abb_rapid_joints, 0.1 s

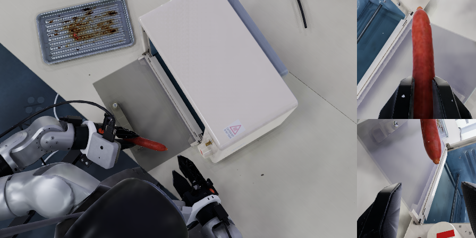R joints 1 -22 23 -44 -38 -18 55, 158 44 100, 24 91 -33, 49 18 85, 46. L joints 61 43 31 -52 -4 -11 -38, 138 151 91, 63 -55 -55, -77 -35 -53, 12. Camera 69 -39 919, 19 18 -97, 69 -73 0
T_ROB_R: MoveAbsJ [1.2,-22.5,23.0,-44.4,-38.1,-18.2,54.8], vmax, fine, tool0;
T_ROB_R: g_MoveTo 45.5;
T_ROB_L: MoveAbsJ [61.4,42.9,31.3,-52.1,-4.1,-11.4,-37.5], vmax, fine, tool0;
T_ROB_L: g_MoveTo 11.7;

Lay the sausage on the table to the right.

T_ROB_R: MoveAbsJ [-0.4,-19.3,25.7,-43.2,-40.4,-18.8,57.0], vmax, fine, tool0;
T_ROB_R: g_MoveTo 44.9;
T_ROB_L: MoveAbsJ [62.2,44.2,31.1,-52.2,-4.6,-11.6,-36.2], vmax, fine, tool0;
T_ROB_L: g_MoveTo 5.2;
